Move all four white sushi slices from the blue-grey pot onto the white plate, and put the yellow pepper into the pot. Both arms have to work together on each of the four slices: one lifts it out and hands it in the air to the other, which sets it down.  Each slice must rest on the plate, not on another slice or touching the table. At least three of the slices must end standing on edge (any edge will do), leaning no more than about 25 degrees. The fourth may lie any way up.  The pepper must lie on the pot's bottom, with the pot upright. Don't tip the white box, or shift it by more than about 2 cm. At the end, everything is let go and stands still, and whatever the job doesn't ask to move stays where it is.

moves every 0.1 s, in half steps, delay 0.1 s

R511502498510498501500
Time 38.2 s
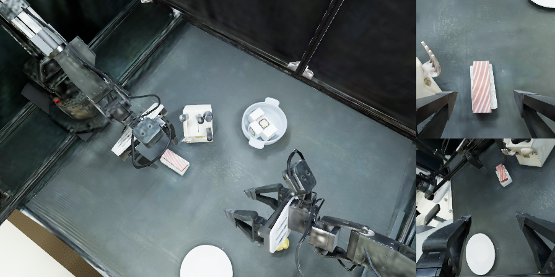C570 R516635265421548538561557556068 L477660296552576460562498578068

R520506494521496503500
R543508489548492507500 L502494499500500500463
R563508483569490510500 L500492500500500500463
R579508482583496513500 L498458501501500502477
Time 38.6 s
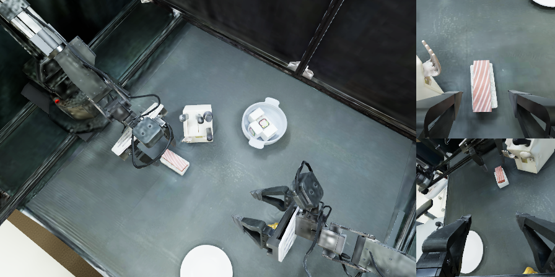C570 R521638263419540542557543570068 L476660297552576461562498578046

R585510480587502512500 L494424499501502502495
R570512483569506507500 L492376496499500506500
R553506486553506504500 L489346495502500506500
R529502490528504503500 L495328496504502507500
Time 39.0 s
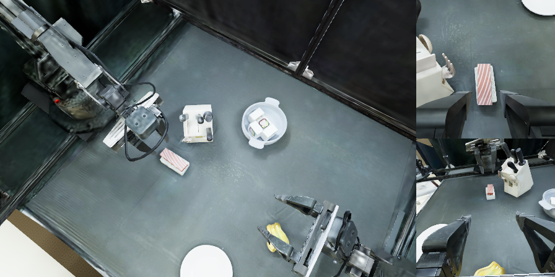C570 R534640260417513554555507583068 L475646298549579463562498578033

R514500493511502502500 L500324500509502506500
R506502494 L539336512518502510500
R504502495 L572352522529502515500
R502500496 L618398537535502520500
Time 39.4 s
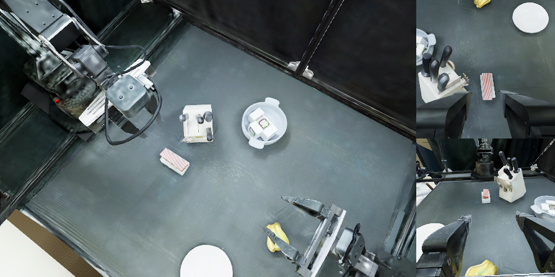C570 R536640260418507557557500582068 L477618300544584469564495577033

R502502496 L646432543538506525500
R502500496 L661472545536514529500
L663494544531518530500
L662532542524524532500
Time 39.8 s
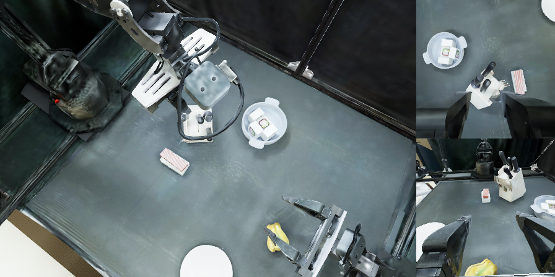C570 R537640260418508557557500582068 L502609307527596488571488569032

L659562541519526533500
L640594537514524529500
L618614530509522525500
L574620518504516514500
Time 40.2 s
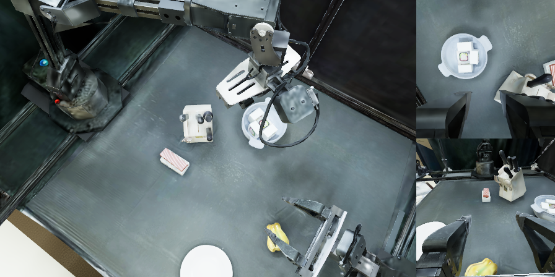C570 R537640259418508556557500582068 L528625315504600498583497556032

L542622506502510506500
L521602498
L508592497
L503560498
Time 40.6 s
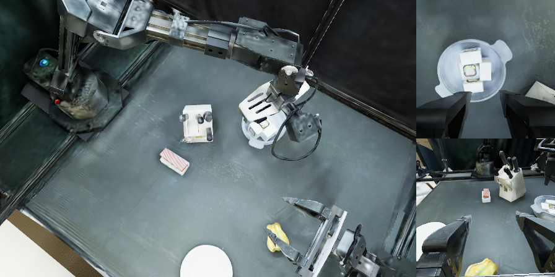C570 R537640259418507556557500582068 L536647317498600500586501551032

L503538498
L501514497
L502496496
L503488498
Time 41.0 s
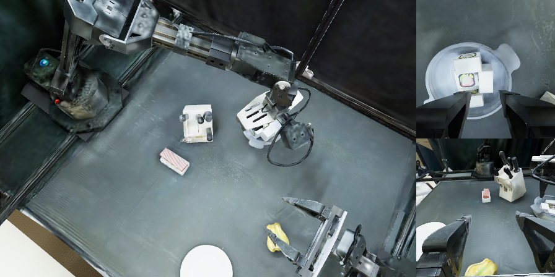C570 R537640259418507556557500582068 L536656317498600500586501551032

L502488499
L501488497
L503486498
L503486498
L502486499
L503488501
L503488501
L502490499
L503492501
L502494499
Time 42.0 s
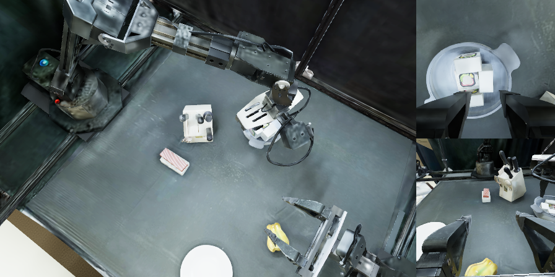C570 R537640259418508556557500582068 L536655317499600500586501551032

hold
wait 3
L502512499499498498500
L503526501499496498500
L500538500
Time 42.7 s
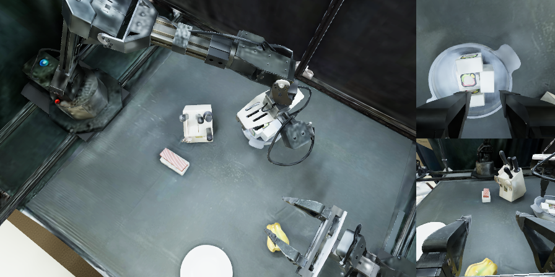C570 R537640259418508556557500582068 L536655317501600499586500551032

L494544499499494503500
L493540500501494504500
L491534501502498506500
L491530501500498507500
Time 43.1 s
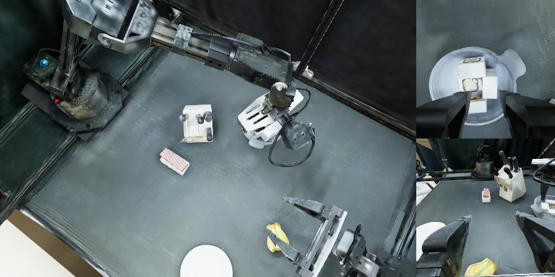C570 R537640259418508556557500582068 L537657316503600499585498552032

L491526501500498507500
L491526501502498506500
L489526502502498506500
L492530503
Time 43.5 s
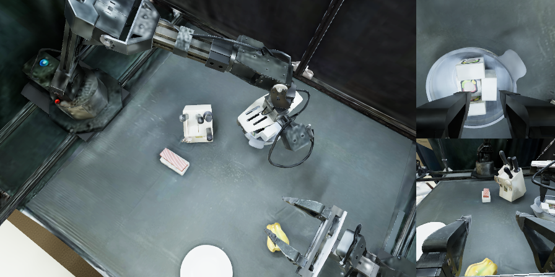C570 R537640259418508556557500582068 L537659316502600499585499553032

L496534501
L497532499
L498530501
L499516503
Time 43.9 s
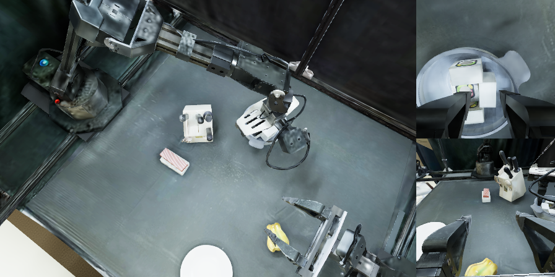C570 R537640259418508556557500582068 L536664316500600499585500553032

L498510501
L498504501501500502477
L498504501501500502477
L500504500500500500487
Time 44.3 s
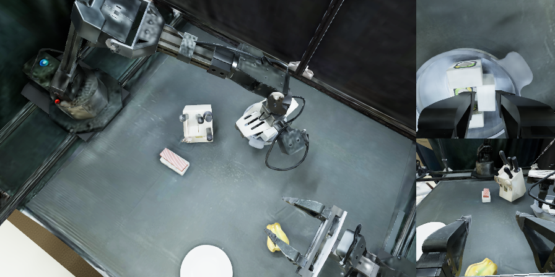C570 R537640259418508556557500582068 L536665316500600499585500553021

L500502500500500500489
L500502500500500500489
L501502502500500500489
hold
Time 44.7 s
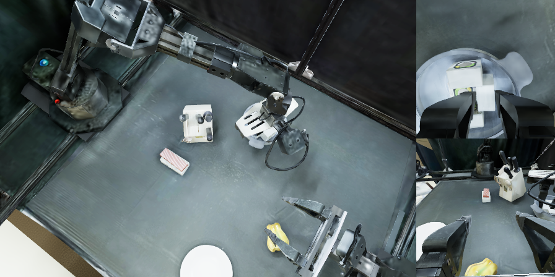C570 R537640259418508556557500582068 L536665316500600499585500553020

L498504501
hold
L499504503
L507480500499500496490
L515456497498500494490
L513430498498500494490
L512404497498500494490
L511392488497498488490
L506390477495496482490
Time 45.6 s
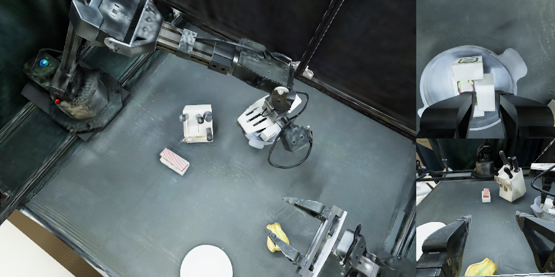C570 R537640259418508556557500582068 L536659317499600499585501553020

L496402440489488464490
L486414406483482452490
R500500500500500500474 L474426366470480443490
R500500500500500500474 L468430353460478440490
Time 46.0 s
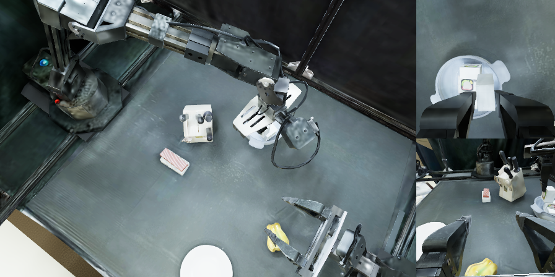C570 R537640259418508556557500582062 L536646308519598494577489563020

R500500500500500500485 L465434353450478442490
L463432352442480445490
R498500501 L465434363439484451490
L467438373439488459490
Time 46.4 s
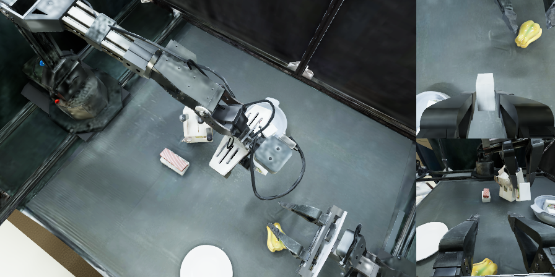C570 R537640259418508556557500582042 L530638283551581472561489579020

R490490507 L476452408454494473490
R481482515 L481462436468500480490
R465466523 L491474468483500489490
R453458531 L493478483493500493490
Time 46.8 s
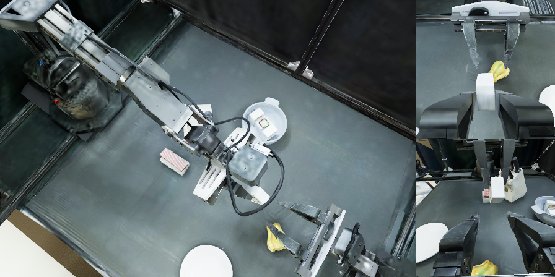C570 R535639260418509556556500583042 L527633268564564457555501584020

R458458530 L495480489497502495490
R464464526 L496480491499504496490
R478476517 L496482491499504496490
R486484512 L497482492
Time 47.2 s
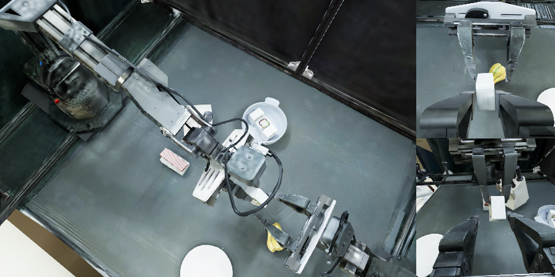C570 R529634264417509556556500583042 L526632268565563457554502584020

R492488510 L497484492
R493488507 L498488494
R493488507 L501492497
R493488507
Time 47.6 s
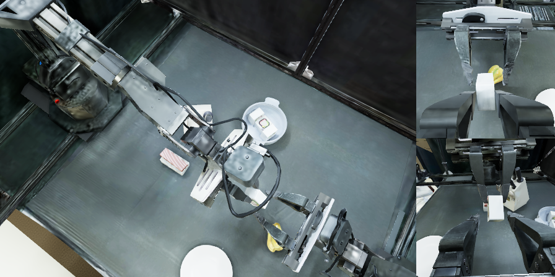C570 R528633264417509556556500583042 L526630267565562456555501583020

R497492507
R498496504
R499496503
L502496496
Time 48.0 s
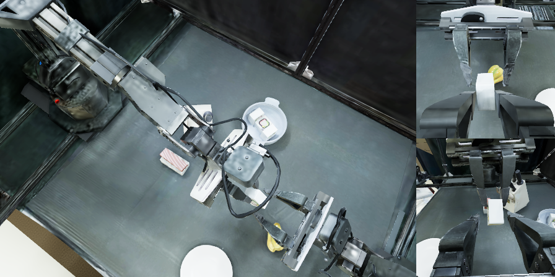C570 R528632265417508556556500583042 L526630267565562456556501583020

hold
hold
hold
hold
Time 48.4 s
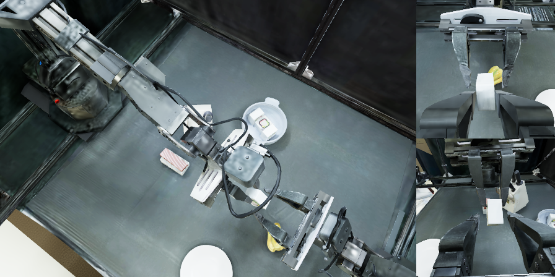C570 R528632265418508556556500583042 L526630267565562456556501583020

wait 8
R500500500500500500467
R501500502500500500467
R501500502500500500481
R501502502500500500489
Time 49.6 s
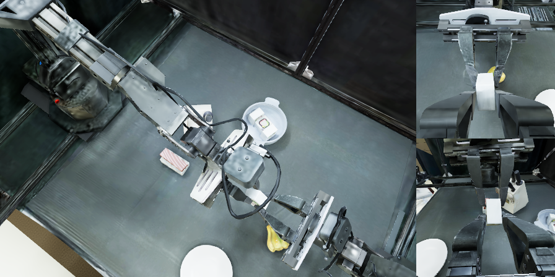C570 R528632265418508556556500583021 L526630267565562456556501583020

R501500502500500500489
R501500502500500500489
L499504503500500500514
L501502504500500500514
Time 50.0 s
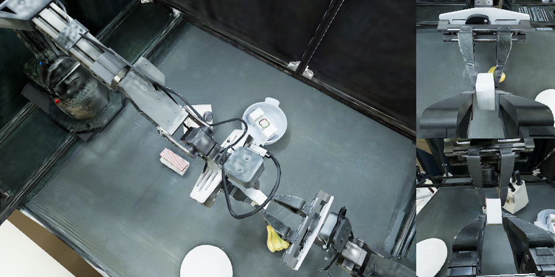C570 R528632265417508556556500583021 L526630267565562456556501583021

L501500502500500500511
hold
hold
hold
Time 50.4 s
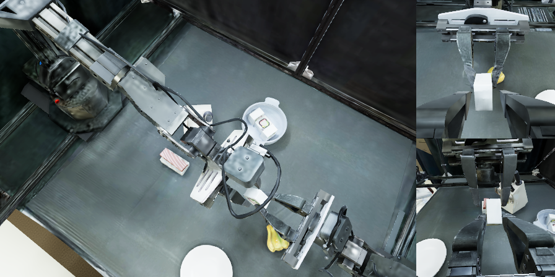C570 R528632266418508556556500583021 L526630266565562455556501583033

L499504503
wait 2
R504500495 L495496503
R511500491 L490494507
R516508470498496497490 L480484520499496503500
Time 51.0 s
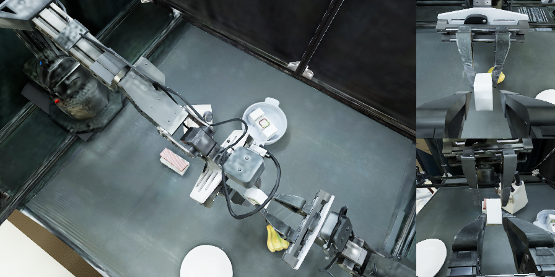C570 R528631266418507556556500583021 L526630266565562455556501583033

R519516449496492493490 L469472530499496506500
R483534423493478486490 L488492551498480523500
R448548410490468478490 L511516567498466537500
R420564400489462472490 L541542595497444557500
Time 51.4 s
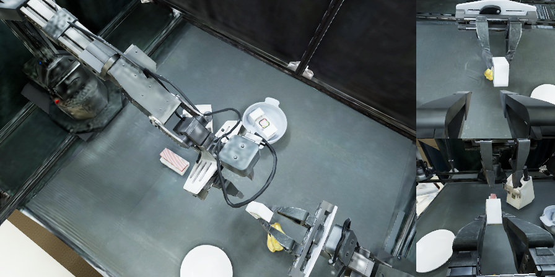C570 R528634257414513550550500587021 L523628272562567459550506586033

R402566395492458469490 L559560612499430570500
R397566395494460468490 L566568622500418577500
R399566397495464470490 L564570623501414578500
R413564416496470476490 L560568621503412574500
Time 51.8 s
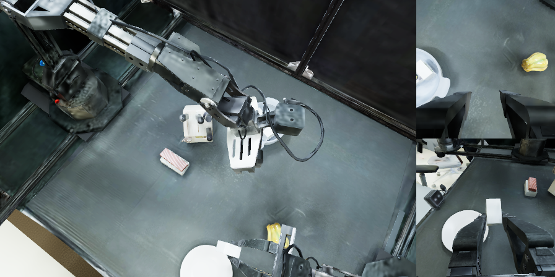C570 R512646239409532527528499596021 L532639291542589481503519598033

R429564436498478482490 L561564618506412570500
R456550466500488488490 L550562598507426558500
R476534482501494494490 L537562578506442546500
R489516491 L521544546503466527500
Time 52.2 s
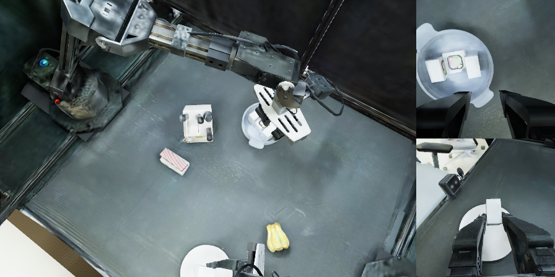C570 R501656230411542516517498599021 L543652311508600496450507586033

R494504494 L509528518502484513500
R495498496 L502508503501494504500
R494496494
R497496495 L500492500
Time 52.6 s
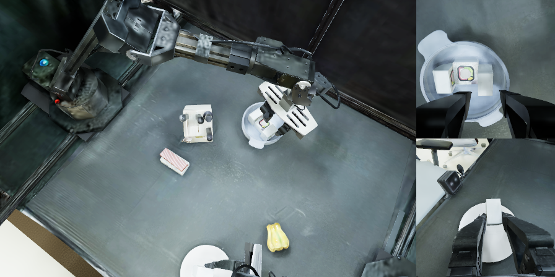C570 R501657230411542516516498599021 L544658315499600498441501580033

R496498493 L500492500
R496496498 L502492499
R497496499 L500492500
hold
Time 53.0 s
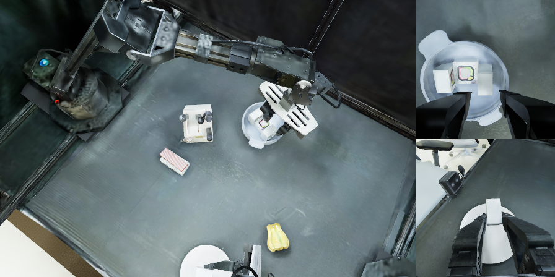C570 R500657229411542515516497599021 L545657315499600498440501580033

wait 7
R489508502 L500506500
R479516502 L502512499
R474524500 L502520499
R472528502 L499526498
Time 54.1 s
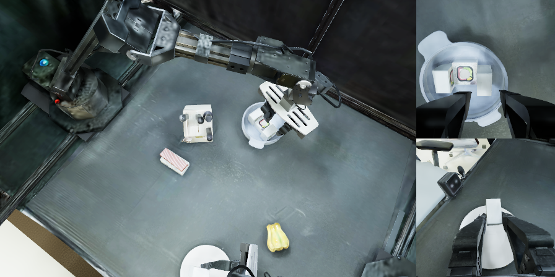C570 R498658230410542515516497599021 L545657315499600498440502580033

R483520499 L497526499
R494510502 L494522499
R499504498 L493520500
L493518500
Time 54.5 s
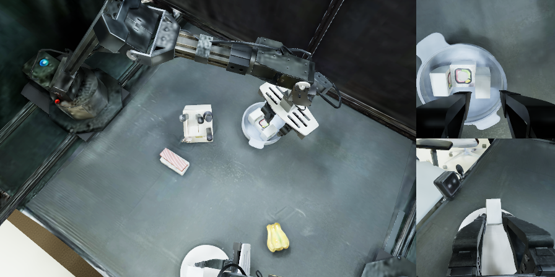C570 R495661230410542515516497599021 L546658314500600497440502580033

R502506499 L494518499
L496518501
R498508501 L494526499
R496516501 L496532498
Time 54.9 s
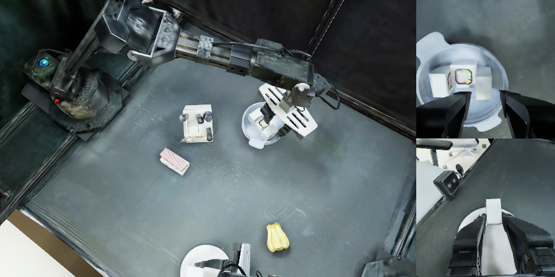C570 R495661230410542515516497599021 L545660315500600498440502580033

R496518501 L497532499
R497516499 L499528498
R499510498 L499518498
R500506500 L499512498
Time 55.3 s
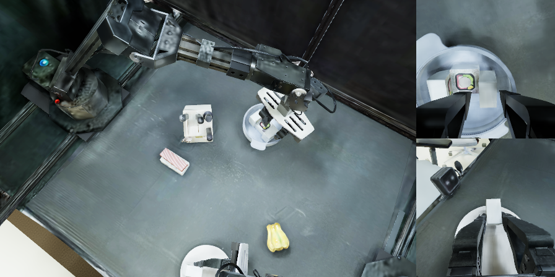C570 R494664230410542515516497599021 L545664315499600498440501580033

R499502498500500500514 L499506498500502500476
R501502502500500500508 L497508499501502502476
L499504498500500500486
L497504499501500502490
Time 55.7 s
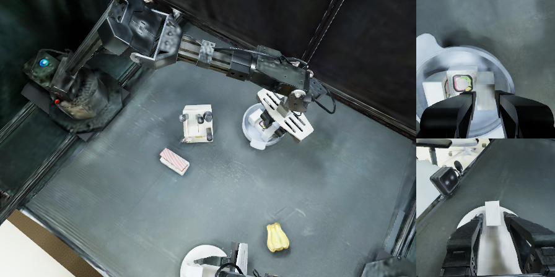C570 R494664230410542515516497599029 L545665314499600498440501580020

L497504499501502502490
L498504501501500502490
R503504501 L499504498
hold
L499504498
R515492497
R528484496
R547468495 L507478500499500496490
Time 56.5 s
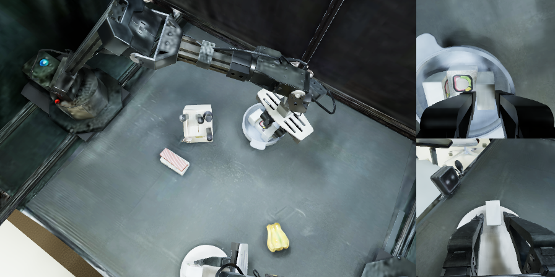C570 R495664230410542515515497599028 L545665314499600498440501580020

R559458495 L512456497498500494490
R559460506501504504500 L511428495498500494490
R558466519500508507500 L512406497497500492490
R561468541500516512514 L508394487496508486490
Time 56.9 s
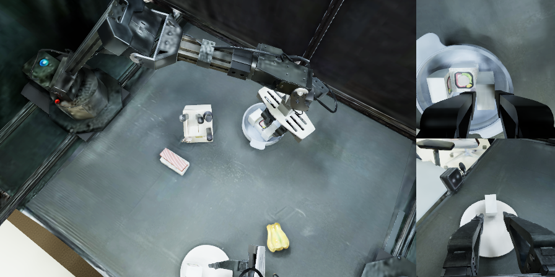C570 R504658229410540516516497599028 L545661315498600499440500580020

R563466556501520516514 L503388476496514479490
R566468564500524519508 L488400441493540464490
R568466567500526519500 L471416412491562451490
R569466565503526519500 L458426382492580433490
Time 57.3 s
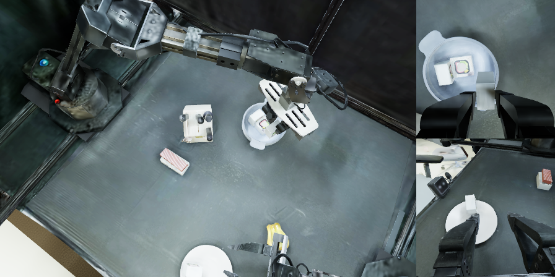C570 R514652238409531527527498596042 L543648309509599496453508588020

R571466564505526518500 L449432368494588425490
R571468564505526518500 L445430366495590420490
R570468562505528518500 L445432369497588418490
R567468561505528516500 L449438383499576422490
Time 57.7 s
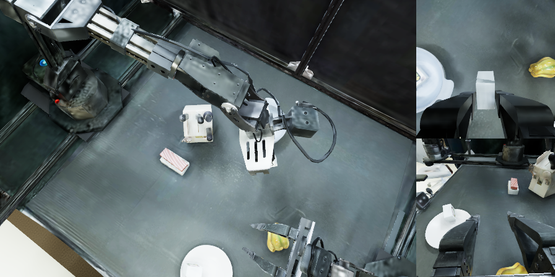C570 R524645249411518541542498591042 L534639286544587479513517598020

R565470558505526516500 L453442389499568426490
R541470552503520512500 L467454421498546446490
R521468546503516508500 L483462452497528463490
R493468536499508503500 L493476478497512481490
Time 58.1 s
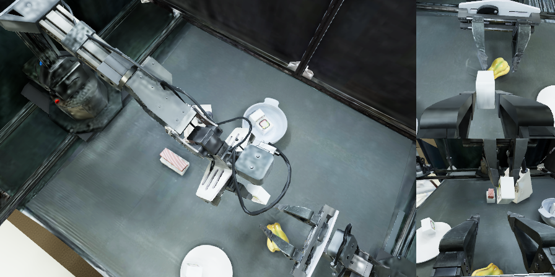C570 R533639259416509554554499584042 L526633268561568459552504585020

R471464536 L501480494495504489490
R471470529 L502480499496502493490
R477476523 L502482499
R488488515 L503480501
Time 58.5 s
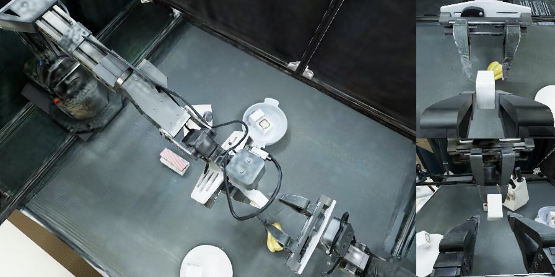C570 R529634264417508555556500583042 L526632267563564457556501583020

R497494509 L504482502
R500498507 L504484499
R502500506 L504494502
R499498506
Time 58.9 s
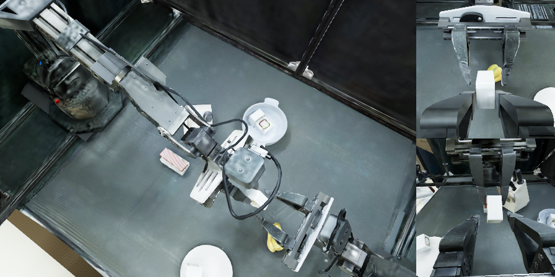C570 R528633265417508555556500583042 L526630267564563456556501583020

R499498506 L503496501
R501500504
hold
hold
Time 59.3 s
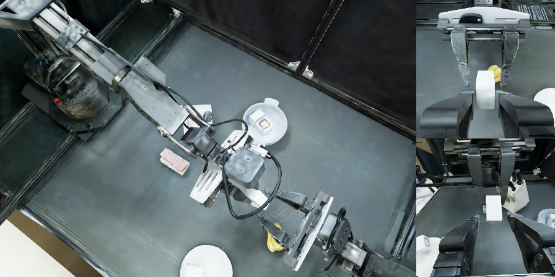C570 R528632265417508556556500583042 L526630266564563456556502583020

hold
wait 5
R500500500500500500468
R500500500500500500468
R499500498500500500480
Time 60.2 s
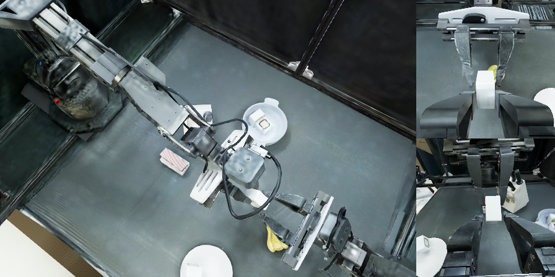C570 R528632265417508556556500583025 L526630267564563456556501583020

R500500500500500500489
R499500498500500500489
R499500498500500500489
L498504501500500500528
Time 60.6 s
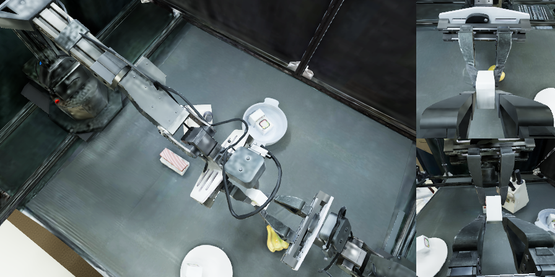C570 R528632265417508556556500583021 L526630267564563456556501583020

L500500500500500500528
L500498500500500500520
hold
hold
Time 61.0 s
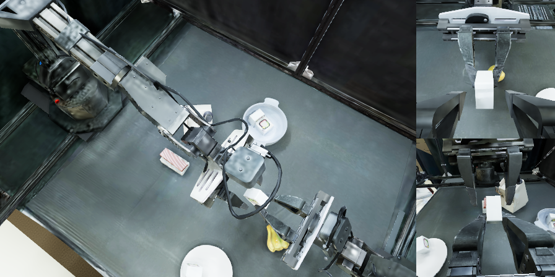C570 R528632265418508556557501582021 L526630267564563456556501583047

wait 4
R505500497 L496496505
R512500492 L492490506
R518504469496496498490 L480478518503500501500
R524510449492492496490 L468474528
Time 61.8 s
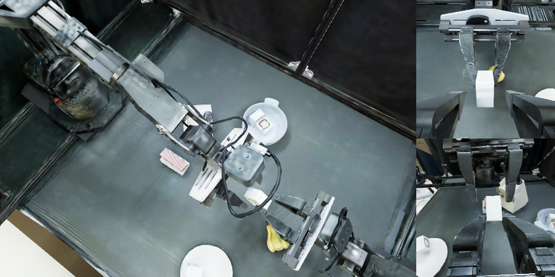C570 R529632265418508556556501583021 L525628267564562456556501583047

R489526418480478487490 L482478553517502508500
R458544400470470479490 L497482569530502513500
R431554388464464474490 L519484598543504525500
R415552381461464470490 L531478616550508529500
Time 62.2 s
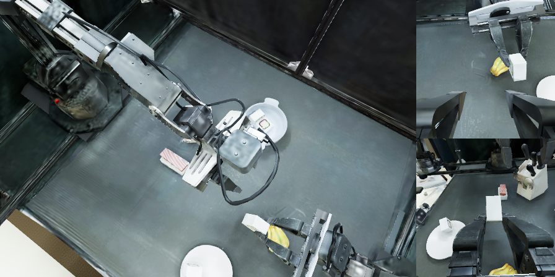C570 R526637251412522543545508589021 L523623276560571462558494581047

R409550383465466468490 L538506626551510538500
R410554382467470464490 L537536629549510545500
R418554401475476469490 L536572627542514549500
R428554420480482473490 L535594626537516552500
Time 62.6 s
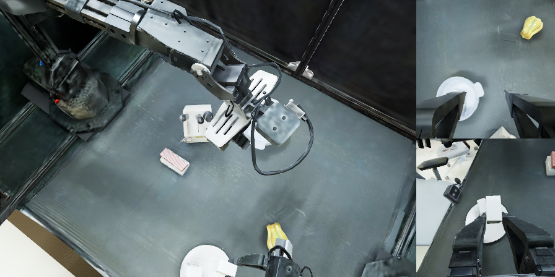C570 R510647230413546517529520594021 L529623298541590483566483573047

R450546454489490483490 L532622621528516553500
R469538478494496492490 L529638617524516554500
R482518490 L522634591514512543500
R489504498 L515620567508510533500
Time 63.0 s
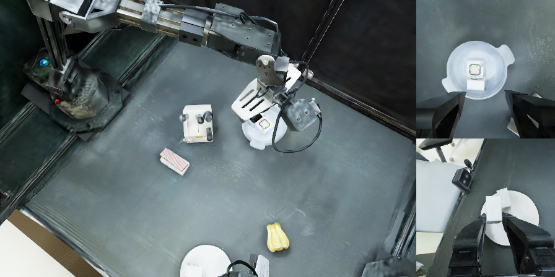C570 R503655222418556509526523594021 L535640317515599496577491563047

R492494498 L508580533503506519500
R494494499 L500548512501504509500
R493492500 L499520498
R493494497 L495512496
